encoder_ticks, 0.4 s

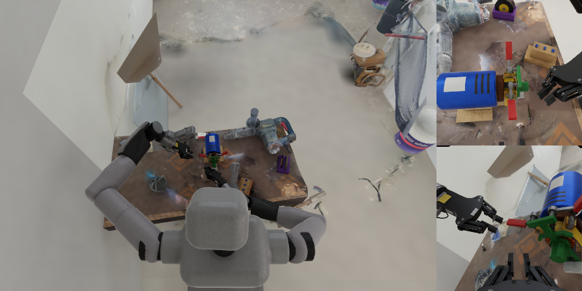R joints 26 34 -77 -106 76 -23 -24, 420 85 175, 77 62 -15, 38 -63 -67, 14. L joints -84 51 94 -76 -39 18 -67, 488 172 204, 1 -55 -84, -100 -5 2, 22. Camera -120 -3 1292, 52 3 -85, 1 -100 -3
2347,2431,1170,841,2910,1782,1771,14,1090,2631,3122,1184,1607,2247,1282,22

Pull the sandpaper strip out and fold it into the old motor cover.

2506,2603,1124,809,2828,2029,1949,34,1085,2631,3129,1184,1606,2246,1283,21
